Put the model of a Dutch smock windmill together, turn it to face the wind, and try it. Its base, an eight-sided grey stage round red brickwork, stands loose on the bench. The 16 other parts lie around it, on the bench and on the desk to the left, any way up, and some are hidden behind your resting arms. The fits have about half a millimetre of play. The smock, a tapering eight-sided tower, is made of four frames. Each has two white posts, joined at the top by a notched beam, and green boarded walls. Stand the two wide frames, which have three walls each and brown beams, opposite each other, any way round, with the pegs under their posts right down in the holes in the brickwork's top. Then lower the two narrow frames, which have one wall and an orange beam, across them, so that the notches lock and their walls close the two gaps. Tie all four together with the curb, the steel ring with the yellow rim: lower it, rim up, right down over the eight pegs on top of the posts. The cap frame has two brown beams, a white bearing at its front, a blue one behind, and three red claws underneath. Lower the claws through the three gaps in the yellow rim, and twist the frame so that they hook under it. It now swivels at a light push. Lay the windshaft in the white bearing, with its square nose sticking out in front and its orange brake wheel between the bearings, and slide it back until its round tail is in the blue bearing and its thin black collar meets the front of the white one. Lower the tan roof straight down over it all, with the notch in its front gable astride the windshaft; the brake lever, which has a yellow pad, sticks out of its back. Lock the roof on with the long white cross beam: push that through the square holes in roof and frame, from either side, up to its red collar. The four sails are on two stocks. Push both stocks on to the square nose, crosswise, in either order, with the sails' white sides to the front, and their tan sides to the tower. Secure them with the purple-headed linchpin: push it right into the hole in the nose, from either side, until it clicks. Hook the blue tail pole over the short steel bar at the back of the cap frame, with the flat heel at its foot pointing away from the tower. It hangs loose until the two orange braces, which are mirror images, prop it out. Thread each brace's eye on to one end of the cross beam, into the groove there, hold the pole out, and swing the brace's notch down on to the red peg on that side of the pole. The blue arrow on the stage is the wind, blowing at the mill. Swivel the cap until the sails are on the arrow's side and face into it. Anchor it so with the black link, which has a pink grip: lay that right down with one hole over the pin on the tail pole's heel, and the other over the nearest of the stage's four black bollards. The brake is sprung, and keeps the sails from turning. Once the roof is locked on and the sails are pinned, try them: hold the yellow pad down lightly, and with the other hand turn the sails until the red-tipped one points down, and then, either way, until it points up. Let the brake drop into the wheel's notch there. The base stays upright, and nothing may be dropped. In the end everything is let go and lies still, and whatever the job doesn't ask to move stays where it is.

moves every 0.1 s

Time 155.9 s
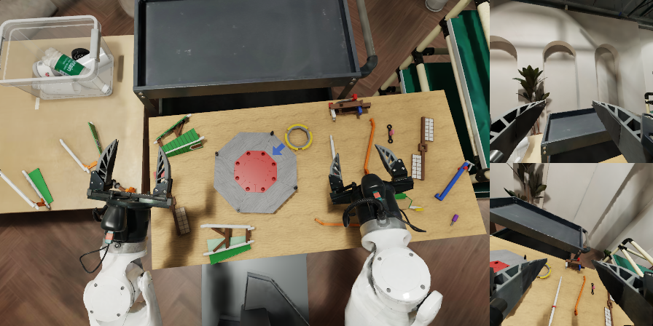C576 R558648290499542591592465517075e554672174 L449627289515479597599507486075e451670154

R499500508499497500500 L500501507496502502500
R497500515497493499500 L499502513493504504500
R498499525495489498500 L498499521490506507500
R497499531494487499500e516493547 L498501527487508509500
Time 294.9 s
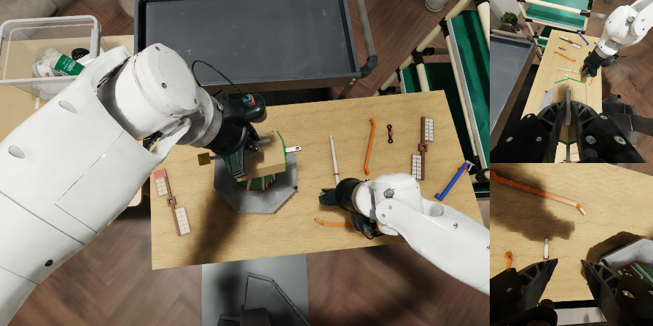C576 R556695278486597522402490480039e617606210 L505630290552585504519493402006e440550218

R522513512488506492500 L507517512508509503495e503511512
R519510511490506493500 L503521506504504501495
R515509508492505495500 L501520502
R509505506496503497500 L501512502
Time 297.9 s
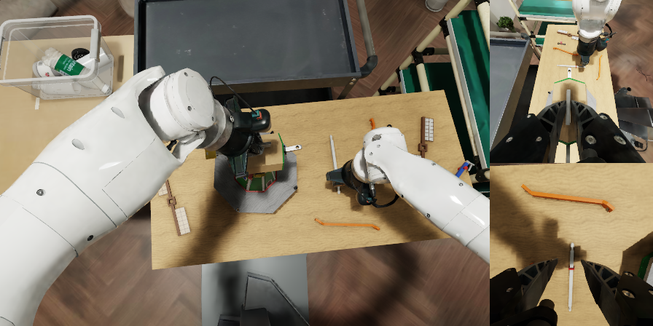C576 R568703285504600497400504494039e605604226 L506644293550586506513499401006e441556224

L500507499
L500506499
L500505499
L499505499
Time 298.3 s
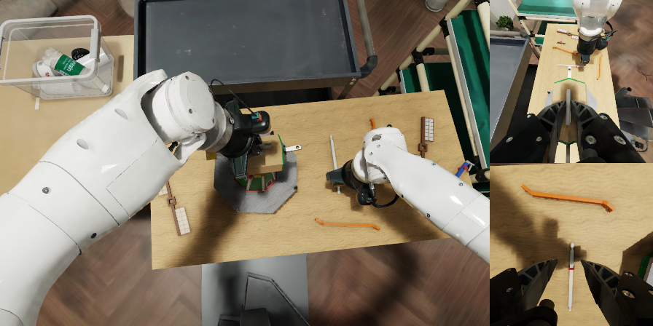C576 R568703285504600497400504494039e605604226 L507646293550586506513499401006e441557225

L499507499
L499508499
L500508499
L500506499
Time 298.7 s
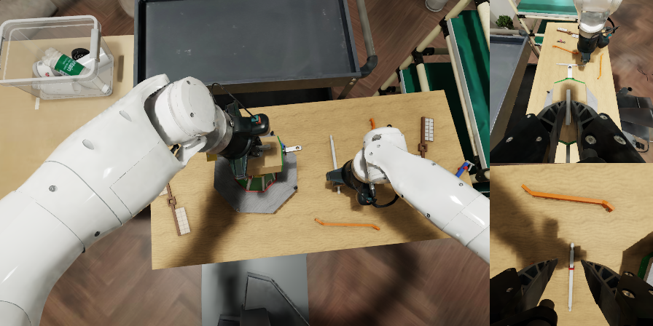C576 R568703285504600497400504494039e605604226 L506649293550586506513499401006e441558225

L500505499
L500503499e496504502
Le496504502
L500500500
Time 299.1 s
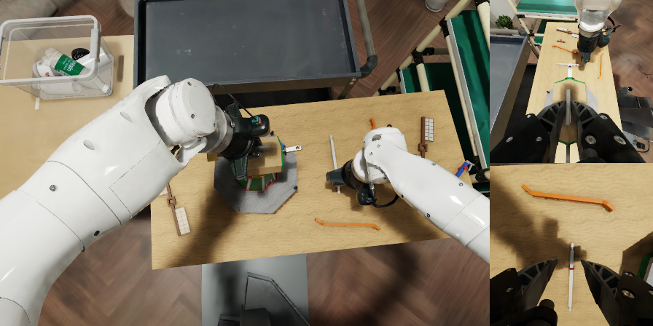C576 R568703285504600497400504494039e605604226 L507649293550586506513499401006e440558226

hold
hold
hold
R498513499500500500484
R496526499500500500484
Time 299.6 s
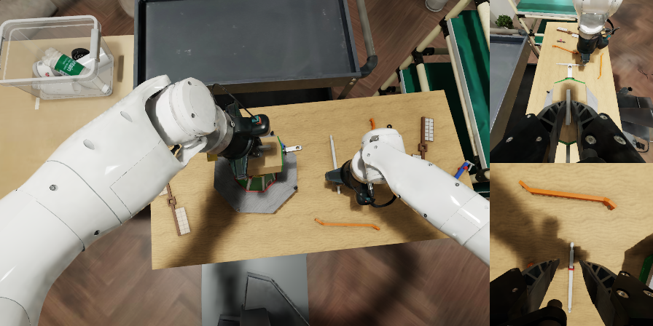C576 R568706285504600498400504494029e604606226 L507649293550586506513499401006e440559226

R497530497499500500490
R500527498
R502519499
R501512498
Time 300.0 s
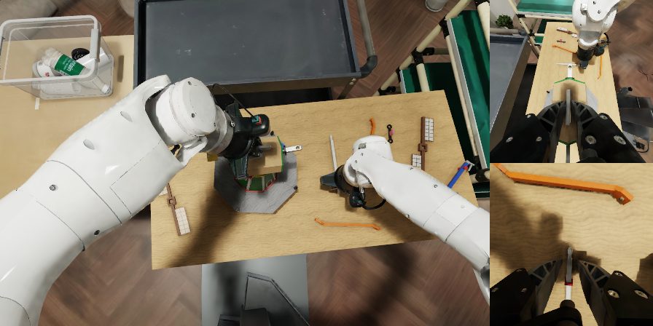C576 R568715284504600497400504493023e601610228 L507649293550586506513499401006e440559226

R501505500
R500503499e498494503
R500502499500500500477e498493503
R500500500500500500477
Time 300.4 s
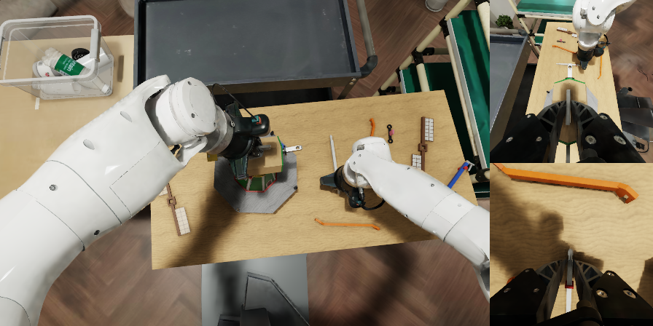C576 R568717284504600497400504493009e600609229 L507649293550586506513499401006e440559226

R500500500500501500490
R499500500500501500493
R500500500501500500493
R500500500501500500493
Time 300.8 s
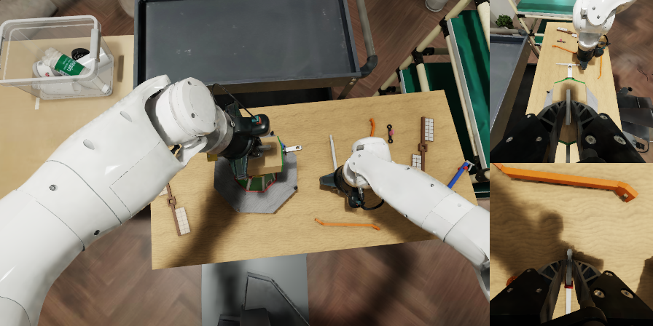C576 R568717284504600498400504494008e601609229 L507649293550586506513499401006e440559226

R500489499
R500478500
R500472501
R499472500
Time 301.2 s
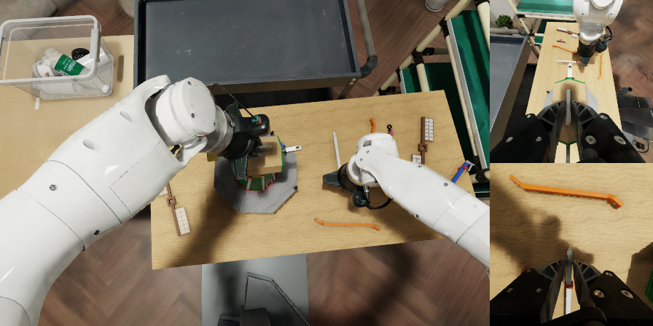C576 R568708284505600498400505494008e603605227 L507649293550586506513499401006e440559226

R499484500
R498495500
hold
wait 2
R495497495 L500500500501500500518
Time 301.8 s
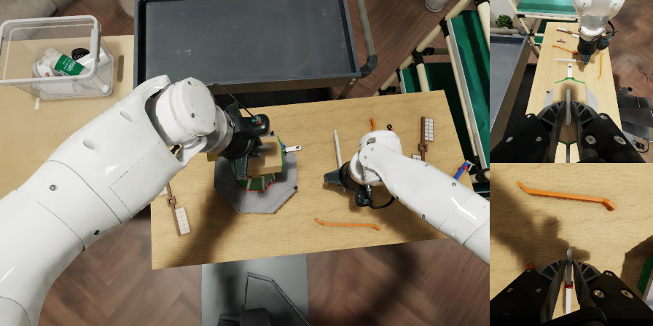C576 R567705284504600498400504494008e604603227 L507650293550586506513499401008e440559226

R490493491 L500500500501500500518
R482488486500499501493 L498496500500500500512
R478485482 L496491501
R477484480500498501493 L489481502
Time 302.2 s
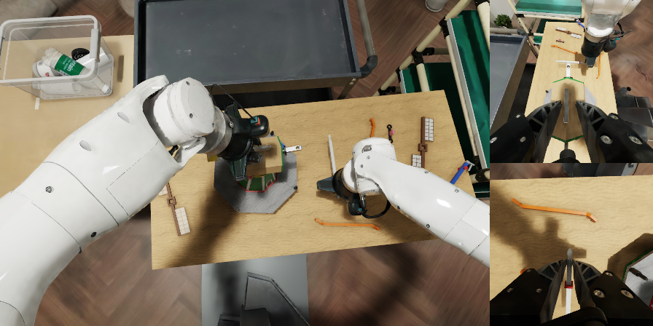C576 R560700278504600498400503493008e605600225 L506648292550586505512498401022e439558225

R477484480 L483473501
R477484481 L476474498502497498523
R476484481500498501493 L472480494502495497523
R477484481 L468487492502493497511
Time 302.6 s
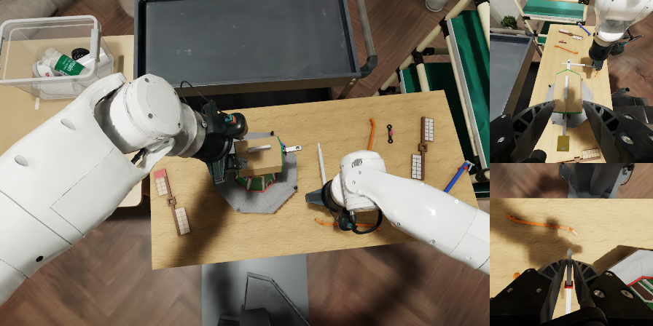C576 R551693269503600498400503492008e606597224 L496641290552585508517499401044e431554218

R477483481 L467491491503492496500e459500476
R476482481500499501493 L467495490503492495500e456505475
R475483481 L467496490502492494500
R475483482501498501493 L467500489502492495500
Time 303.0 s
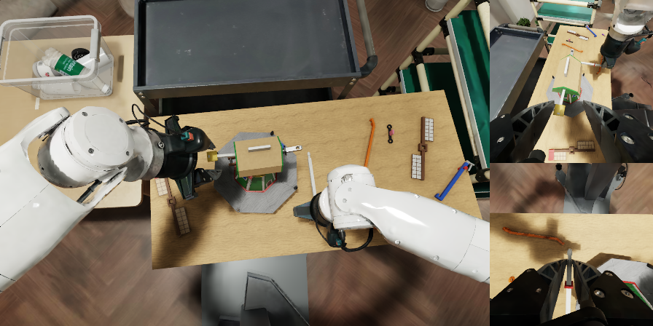C576 R542687261502600498400502491008e605594225 L482641284554582516528500404045e417555208

R476483482 L468502490502492495500
R476483481500498501493 L469505490502492495500
R476483481 L470506491503492495500e466519473
R476483482501498501493 L472508490503493495500e467522472
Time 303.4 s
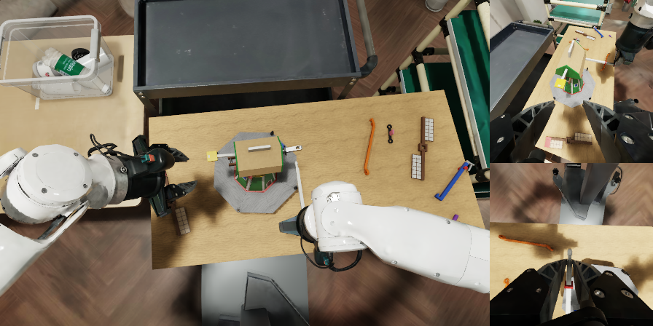C576 R533680253501600498401501489008e603591227 L469645279556579524538501407045e405560197

R476483482 L471509490502493495500
R476483481 L472511491502493495500
R476483481500498501493 L474511492503493495500
R476483481e485480507 L475514492502493495500
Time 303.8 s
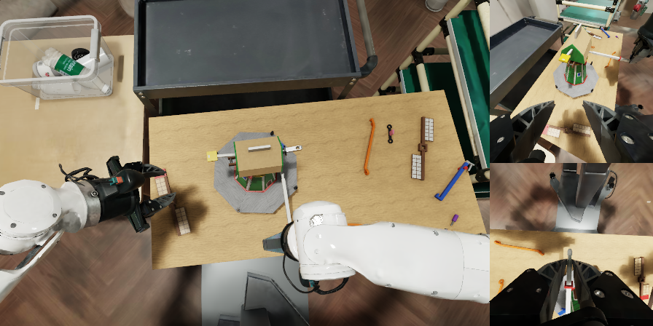C576 R523673244500600498401500488008e598587230 L457652274557576531547500412045e396568186

R476483482501498501493e483477507 L476514493503493495500e480529474
R488491491 L487506497502496497500e487521483
R492495502 L492504498502497497500
R490494509 L486509497502497498500
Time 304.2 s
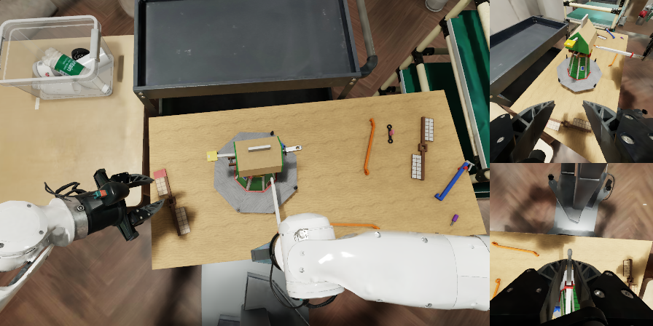C576 R518669241500600498401499486008e593582231 L449657271557574535552500415045e391575179

R489493510e488488504 L486510496502496497500
R494496506e491487501 L493502501502498498500
R499499503 L495501501502498499500
L493504500
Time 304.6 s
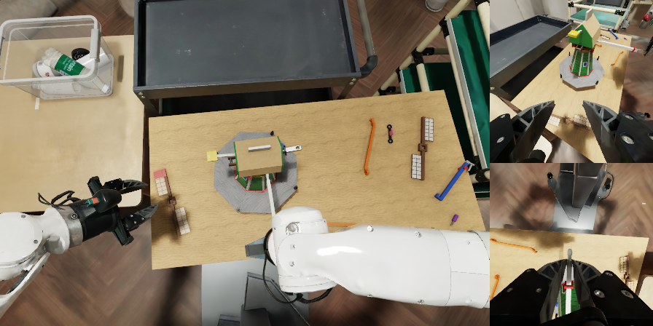C576 R515667243499600499401499486008e590578232 L446661269558572538555500417045e390578176

L493504499501498499500
L494502500
Re497492499 L495501501
Re497491498 L495501501502499499500
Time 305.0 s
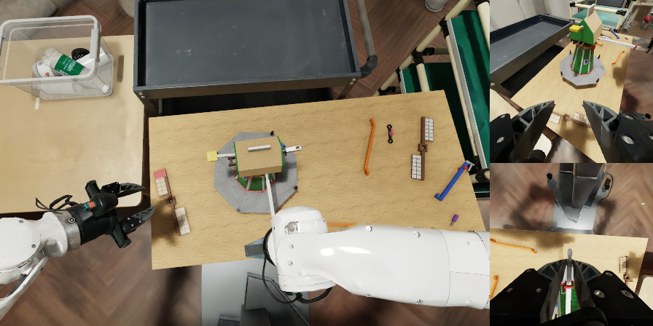C576 R515668243499600499401499486008e590577232 L444663268558572539557499418045e390578175

L495502501
L495502501501498500500
L495501501
L498499501
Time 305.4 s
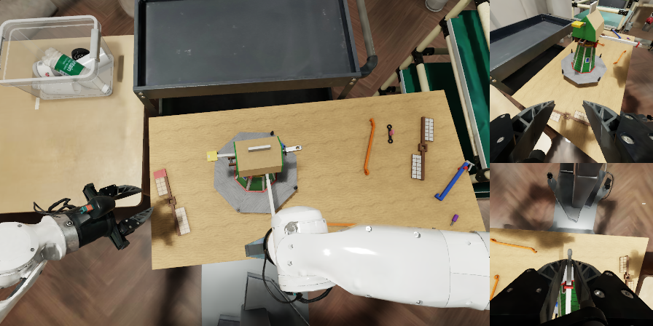C576 R515668243499600499401499486008e589576232 L442664268558571540558499419045e389578174

L499498502
L499498502
L499498502
L499498502
L500498502
L500498502
L500498501
L499498501
L499498501
L500499501
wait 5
R500500502
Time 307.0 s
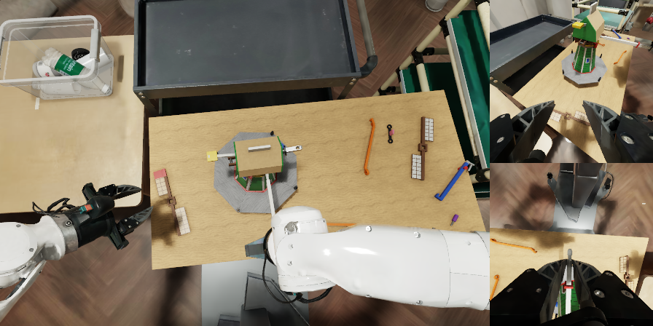C576 R515668244499600499401499486008e589576232 L442664268557571541558500419045e390578174

R500501504501499500493
R500501505
R500501504
R500501504
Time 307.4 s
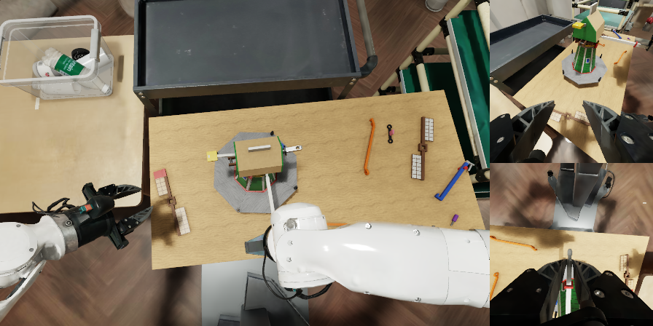C576 R515668245499600500401499485008e589576232 L442664268557571541558500419045e390578174

R500500504
R499500505
R499501506
R499501506
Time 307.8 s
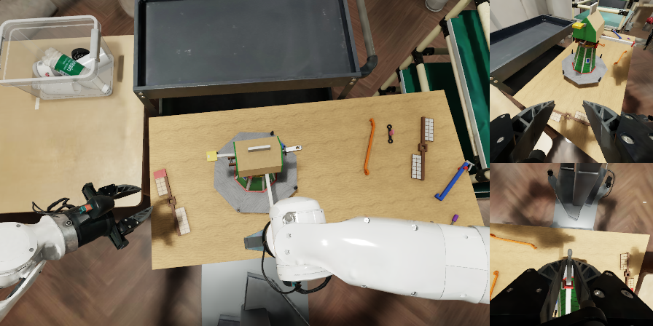C576 R515668247499600499401499485008e589576233 L442664268557571541558500419045e390578174

R500500506
R500500506e497496500
R500501505e497496500
R500500505
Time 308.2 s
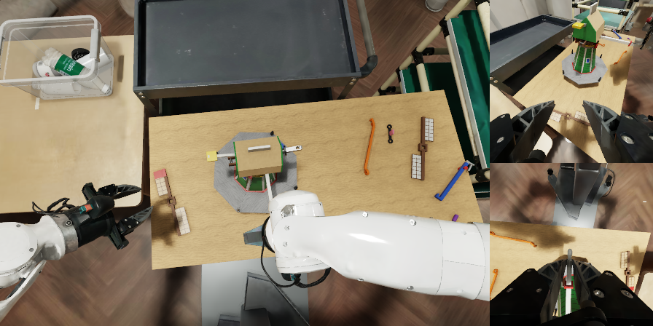C576 R515668250499600499401499485007e588575233 L442664268557571541558500419045e390578174

R499500506
R499500504
R500500503
R500500505
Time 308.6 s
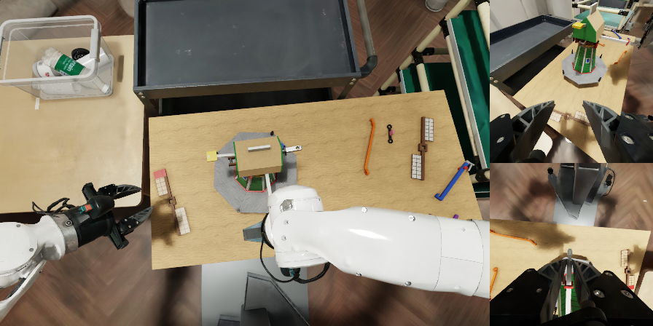C576 R514668251499600500401499485007e587575233 L442664268557571541558500419045e390578174

R499501506
R499501504
R500501504
R500500505
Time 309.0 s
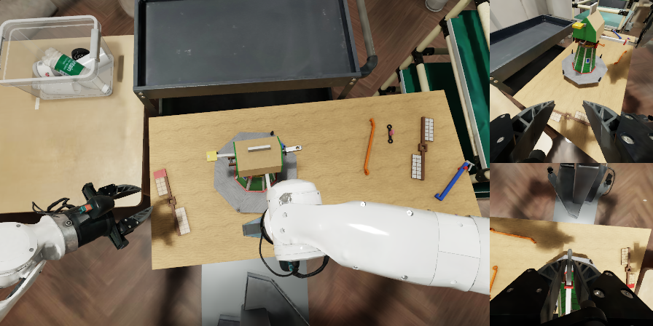C576 R514668253499600500401499485007e586576234 L442664268557571541558500419045e390578174

R499500506
R499501504
R500501504
R500501505
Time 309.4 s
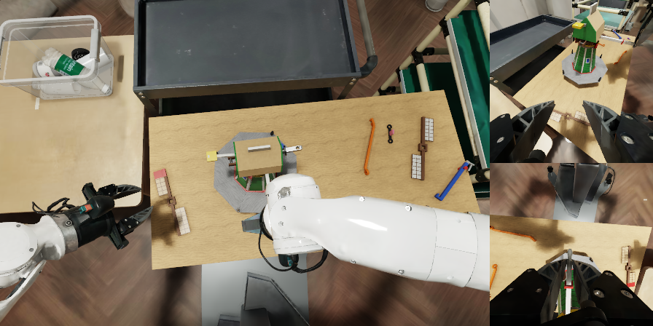C576 R514668255499600499401499485007e586576234 L442664268557571541558500419045e390578174

R499501506
R499500504
R500500504
R500501505
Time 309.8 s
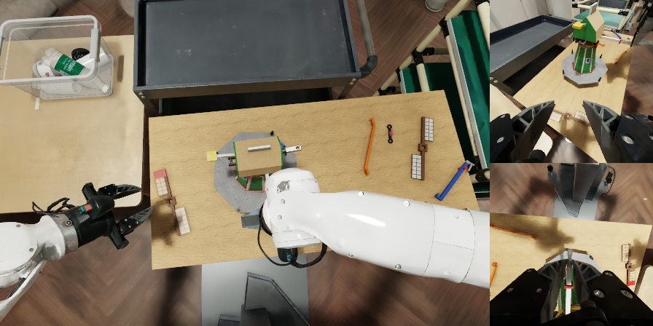C576 R513668257499600500401499485007e585576234 L442664268557571541558500419045e390578174

R499501504
R499500503
R500500504
R500501505
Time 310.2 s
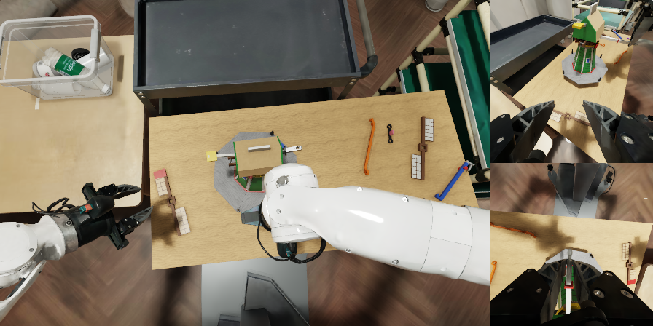C576 R513668259499600500401499485007e584576235 L442664268557571541558500419045e390578174

R499501505
R499500505
R499500506
R499501506
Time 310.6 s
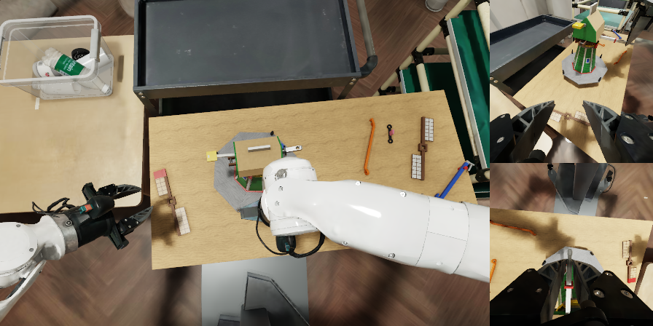C576 R513668261499600500401499485007e584577235 L442664268557571541558500419045e390578174

R499501506
R500500504
R499500504
R499500505
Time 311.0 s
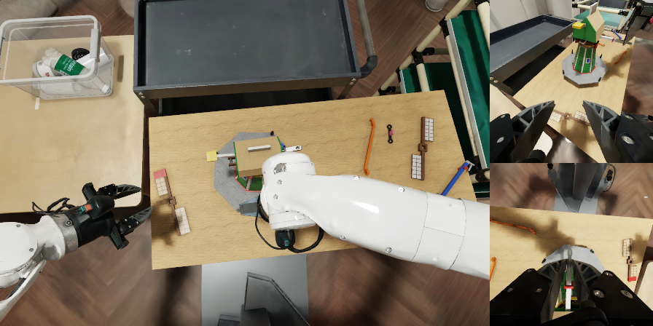C576 R513668263499600499401499485007e583577236 L442664268557571541558500419045e390578174

R499501506
R499501504
R499500504
R499500505
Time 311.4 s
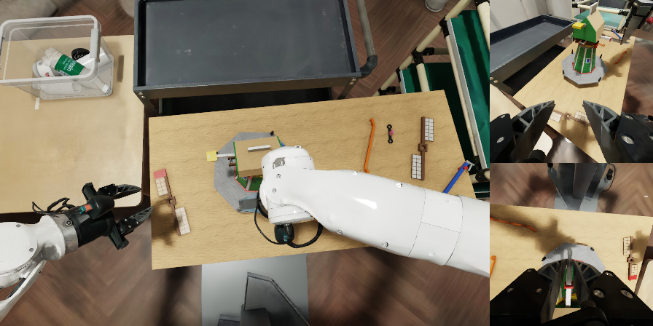C576 R512668265500600500401499485007e582577236 L442664268557571541558500419045e390578174

R499500506
R500500504
R499500504
R499501505
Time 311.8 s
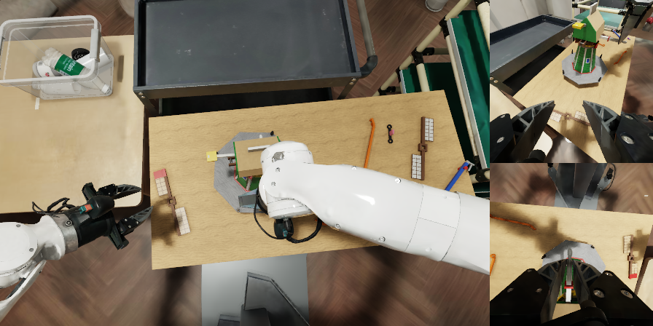C576 R512668267500600499401499485007e581577237 L442664268557571541558500419045e390578174

R499501506
R499500504
R499500504
R499500505
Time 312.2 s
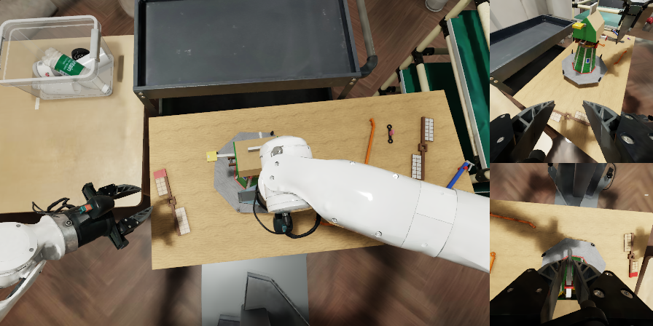C576 R512668269500600499401500485007e580578237 L442664268557571541558500419045e390578174

R499500506
R499500504
R499500504
R499500505
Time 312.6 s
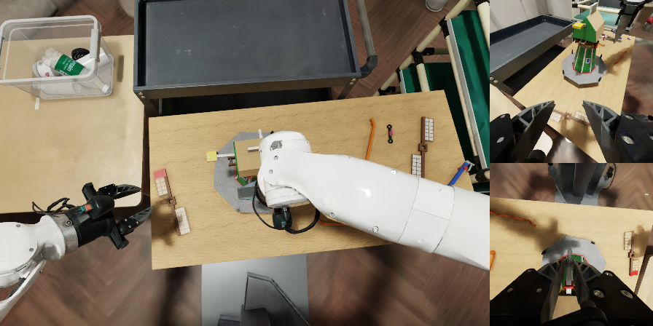C576 R512668271500600499401500485007e579578238 L442664268557571541558500419045e390578174

R499500506
R499500504
R499500504
R499500505
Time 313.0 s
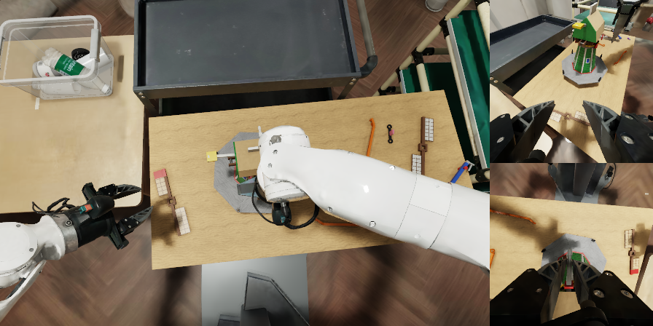C576 R511668273500600499401499485007e579578238 L442664268557571541558500419045e390578174

R499500506
R499500504
R499501504
R498501505
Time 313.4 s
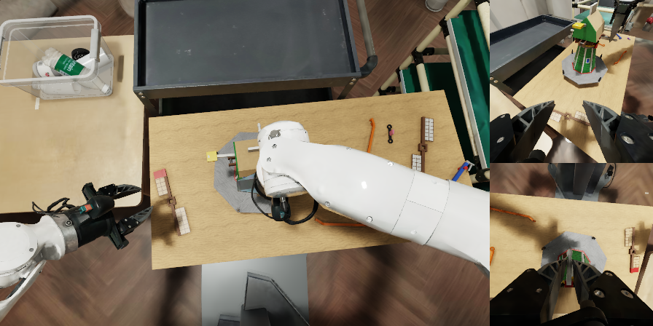C576 R511668275500600499401499485008e578579238 L442664268557571541558500419045e390578174

R499500505
R499500504
R499500504
R499500502
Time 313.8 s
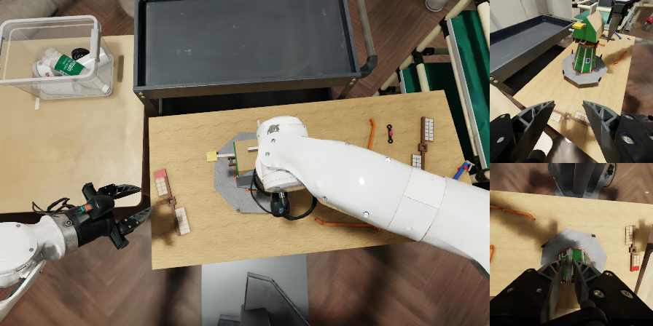C576 R511668277500600499401500485007e577579239 L442664268557571541558500419045e390578174

hold
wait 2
R499500500500500501518 L500504501498496500500
R499500500500500501518 L500508501495493501500
R501496500500500500513 L502514500492490502500
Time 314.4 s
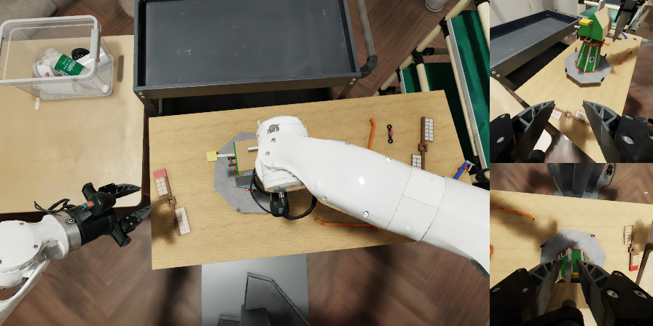C576 R510668277499600499401499485023e577579239 L441666269553574542565497424045e389579175

R501492500 L502518500491487503500
R501481501 L504520499490486503500
R501472501 L504520499489486503500
R513478503504501500522 L504522498489486502500e500510515
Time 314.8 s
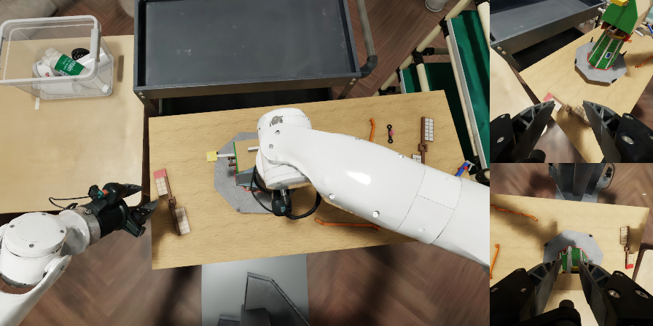C576 R511660277499600500401499485028e578576237 L441672271540581542580492440045e388583179

R525489503506502500522 L503525496488485502500e503502521
R532501500506502500512 L502526494487486504500
R532507500506502500500 L501526494488487505500
R533509499506503500500 L500526495488487505500
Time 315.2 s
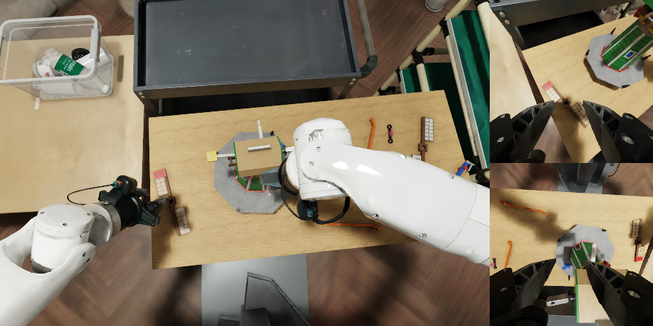C576 R524660279499599510401500489045e590576231 L442680271528589537591487462045e391581189

R532509500507503500500 L500524497488486504500
R533509500506502500500 L500522498488487505500
R532509499506502500500 L500521499489487505500
R532509500506502501500 L501521500490487505500
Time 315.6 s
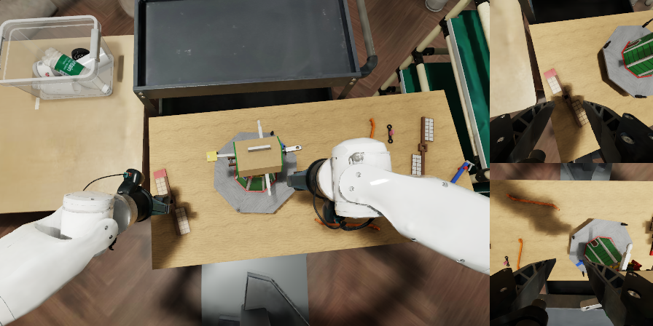C576 R537663280499598521400500492045e602579224 L442688271517595527598487485045e397578202

R532510499506502501500 L501521499489487505500
R533510500505502500500 L501521500489487505500
R531511499505502500500 L501520501490487505500e519508528
R531511500505502500500e521519477 L501520500489487505500e518511526
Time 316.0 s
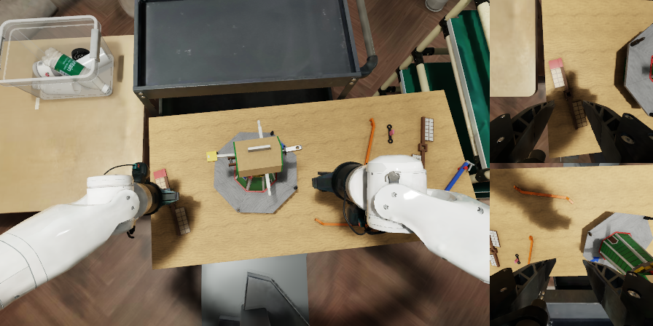C576 R551667282499596529400500495045e612585215 L442695272507599514599492508045e405579214

R531512499504503500500e519520477 L501521499489486504500
R530511501504503500500 L501521500490486504500
R530511501504502500500 L502520501490486504500
R531512501504502500500 L501512501494493503500
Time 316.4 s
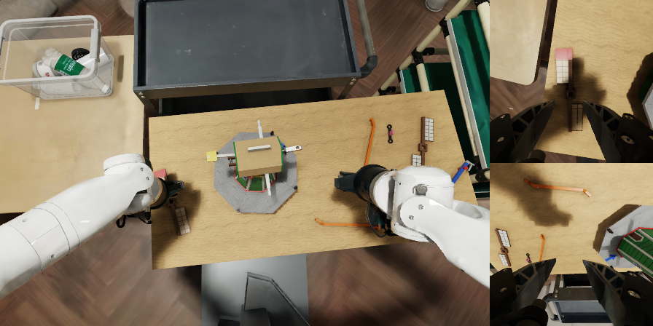C576 R564671284500593536400500499045e619591206 L442702272501600501596499529045e412584223

R531513501503502500500 L501505500e495515500
R531513501502502500500 Le489515495
R532513502503502500500 L498504496
R532514503503503500500 L498503497
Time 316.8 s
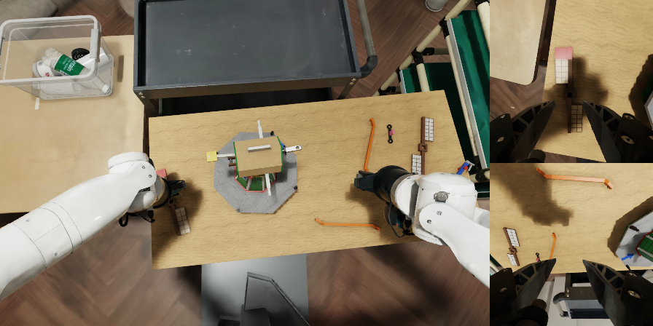C576 R577676286501591541400500501045e622595198 L443703272500600500596500529045e410587223

R532514503503503500500
R532513503503502500500 Le492510496
R533514503502503500500 Le491512495
R533514504503503500500 L498503497
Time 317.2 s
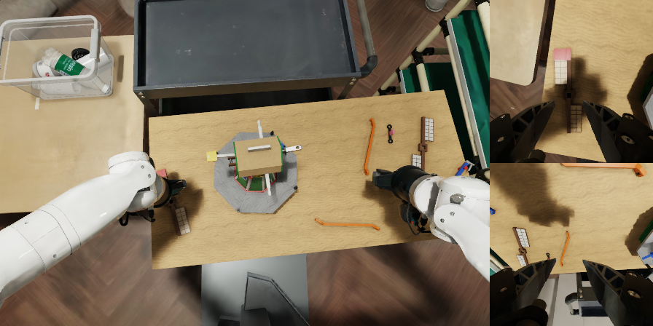C576 R590681289502589546400500504045e624598193 L443702272500600501596500529045e409590222

R532514504503503500500 L498502498
R532514503503503499500
R533513505503503499500 Le494509496
R533514505503503500500 Le493510496
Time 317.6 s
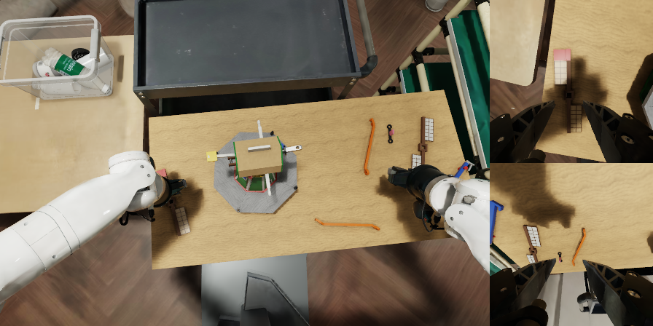C576 R602686292503586551400500507045e625599190 L443702273500600501596500529045e408591221

R533514506503503500500 L498503497
R532516505502503500500 L498502498
R532515507501503499500
R531515508
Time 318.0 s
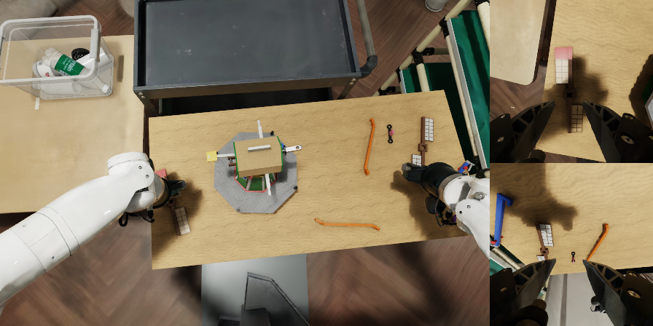C576 R615692296505585553401499511045e624600192 L443703272500600500596500529045e407593220

R530515509501502500500e498507510 Le495509497
R530517510500503500500e497509513 Le495510496
R529517511 L499503497
R526514512499502500500 L499502498
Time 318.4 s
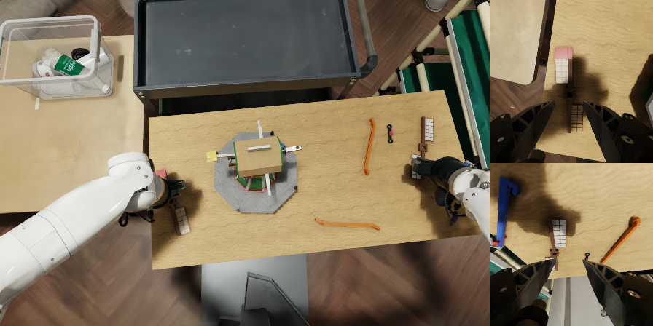C576 R626698301506585553401499513045e622603198 L443703272500600500596500529045e405595219

R524512509498502499500
R518511507
R511507503 Le497507497
R510506502499501500500 Le496508497
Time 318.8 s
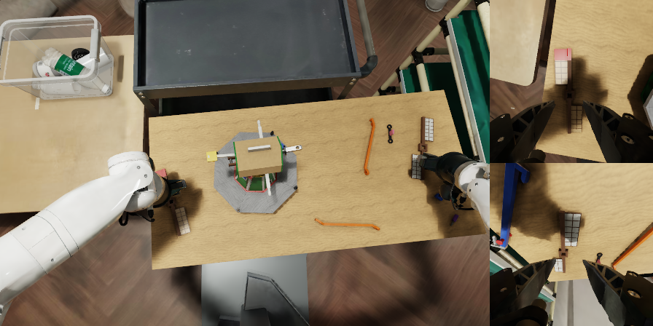C576 R632701304507585552401499514045e620604204 L443702273500600501596500529045e405596219

R509506503 L499502498
R509506503498501500500
R508505501
R506503502
